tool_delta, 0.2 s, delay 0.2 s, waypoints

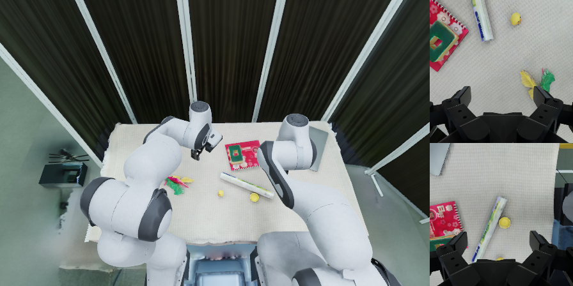R 268 922 467, 2 100 -3, 0 -3 -100, 85. L -62 985 588, 0 100 -1, -61 -1 -80, 85. Camera 1227, -1 84 55, 100 1 0

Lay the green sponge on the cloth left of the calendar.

L516441521500500527500
